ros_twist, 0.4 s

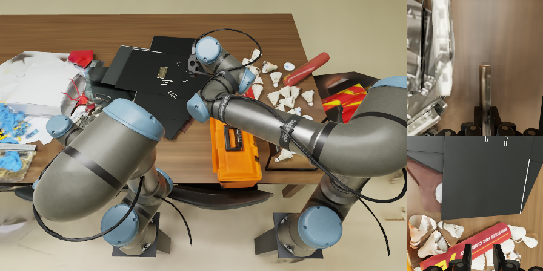R 584 -11 248, 50 -14 -86, 86 -6 51, 26. L 283 511 43, 0 0 -100, -100 -5 0, 12. Camera -108 41 993, 48 1 -88, 1 -100 -1

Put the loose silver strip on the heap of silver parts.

right_twist: {linear: {x: 0.009, y: 0.112, z: -0.189}, angular: {x: -0.04, y: -0.36, z: -0.20}}
right_gripper: {position: 0.026}
left_twist: {linear: {x: 0.132, y: 0.003, z: 0.113}, angular: {x: 0.00, y: 0.00, z: -0.04}}
left_gripper: {position: 0.000}
